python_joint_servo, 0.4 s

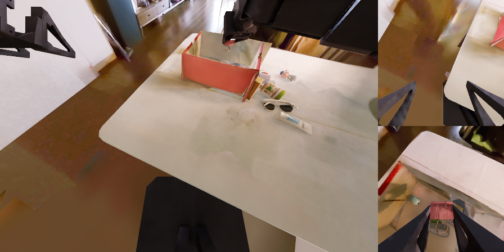R joints -90 28 91 -83 -91 -49 52, 737 -137 111, 59 7 -81, 12 -99 0, 40. L joints 85 -74 -65 132 78 56 -89, 477 333 195, 51 0 -86, 1 -100 0, 99. Torso joints 160. Base. Camera 217 26 328, 50 -1 -87, 0 -100 1
right.servo_j([-1.574, 0.488, 1.590, -1.456, -1.594, -0.848, 0.911])
right.gripper.move(0.040)
left.servo_j([1.479, -1.287, -1.135, 2.300, 1.353, 0.982, -1.546])
left.gripper.move(0.099)
torso.move(0.160)
base.move(0.000, 0.000, 0.000)

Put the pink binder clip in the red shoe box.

right.servo_j([-1.499, 0.477, 1.583, -1.428, -1.579, -0.787, 0.837])
right.gripper.move(0.000)
